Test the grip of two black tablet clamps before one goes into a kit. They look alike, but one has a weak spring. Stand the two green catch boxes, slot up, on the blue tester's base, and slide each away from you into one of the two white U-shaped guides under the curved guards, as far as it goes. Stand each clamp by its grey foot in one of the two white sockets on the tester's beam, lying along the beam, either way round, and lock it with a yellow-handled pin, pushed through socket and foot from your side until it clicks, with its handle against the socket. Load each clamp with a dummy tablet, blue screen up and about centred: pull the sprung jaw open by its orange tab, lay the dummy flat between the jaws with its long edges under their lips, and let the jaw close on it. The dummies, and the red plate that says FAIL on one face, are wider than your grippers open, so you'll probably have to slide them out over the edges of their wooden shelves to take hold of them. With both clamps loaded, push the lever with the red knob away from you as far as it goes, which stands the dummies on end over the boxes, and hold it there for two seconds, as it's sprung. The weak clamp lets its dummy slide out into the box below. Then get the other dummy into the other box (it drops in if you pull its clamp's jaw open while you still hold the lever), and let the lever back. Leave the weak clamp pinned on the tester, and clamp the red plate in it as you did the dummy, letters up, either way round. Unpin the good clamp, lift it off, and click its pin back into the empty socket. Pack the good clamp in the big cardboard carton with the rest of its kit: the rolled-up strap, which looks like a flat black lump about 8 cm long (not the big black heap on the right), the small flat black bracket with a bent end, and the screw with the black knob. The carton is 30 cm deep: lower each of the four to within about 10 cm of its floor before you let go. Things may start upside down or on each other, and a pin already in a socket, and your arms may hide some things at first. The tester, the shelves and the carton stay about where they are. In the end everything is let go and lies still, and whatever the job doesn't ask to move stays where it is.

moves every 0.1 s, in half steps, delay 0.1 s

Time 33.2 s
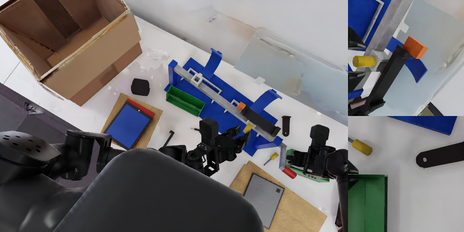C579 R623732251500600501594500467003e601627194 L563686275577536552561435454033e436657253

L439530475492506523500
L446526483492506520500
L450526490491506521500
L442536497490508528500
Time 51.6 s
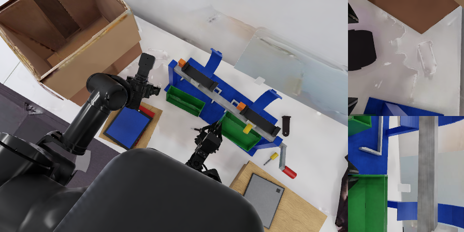C579 R551721289552539576582501443003e547657177 L474723331504589546595510470099e423656246

R520518525499508498497 L484508513491492496500
R516514521e508502541 L491508505493494495500
R508506511e518500529 L489508506493492495505
R502498508 L491510505490492494505e491494521
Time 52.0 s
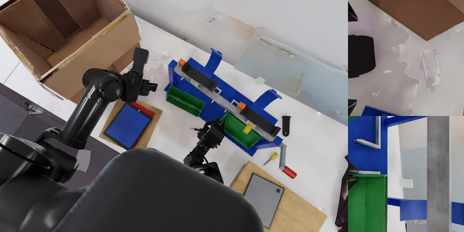C579 R555725293556540573579501439003e546658184 L471724333504591540597506476101e423656249

R497498504 L490508507491492496500e486492525
L485508510495494498500
Re515498512 L492508506494494497500
Re518498513 L489506508494494497500
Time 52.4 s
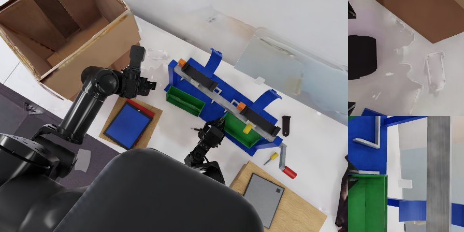C579 R555725293556539573579500439003e548658186 L469726334505594535598502481105e422655252

R500496504 L492506506494494497500
R499496503 L496504502496496497500
Le487494509
Le485494510
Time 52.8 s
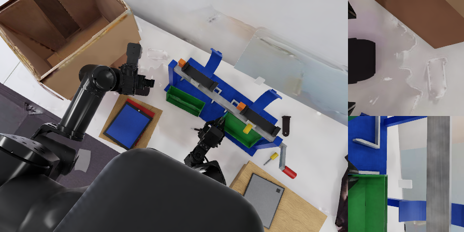C579 R555725293555539573580500440003e550658187 L468727335506594532599499485105e423655254

L496502500
hold
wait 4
R500510500500502500506 L499528498
R501518502 L495552496498498501500
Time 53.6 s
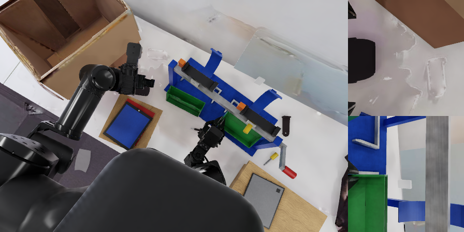C579 R555725293556539573580500440003e549658187 L468728335506594532599499485105e421655255

R498516501 L494540494
R498510496 L499530498
R494510492 L502530504
R494510494e507498512 L500524500
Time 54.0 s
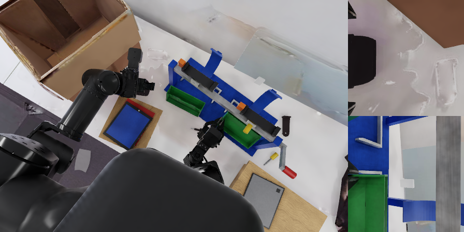C579 R555727293556539573579500439003e548658189 L467737334506595531599499485105e422655255

R493514490e508498511 L501520502
R493516490 L500520504
R491518487 L501520502
R492518489 L501510502e494496510
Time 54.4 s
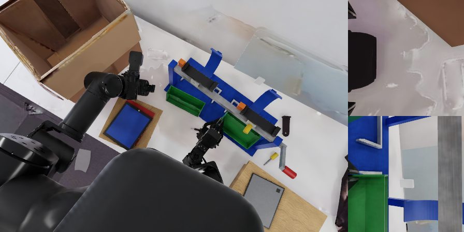C579 R554727293557537574579501439003e548658190 L467742333505595531599499485105e422654256

R490520485 L502502504e491496509
R489524483 L499500503
R488526481e498500510
R490522485e503500510 L502498504
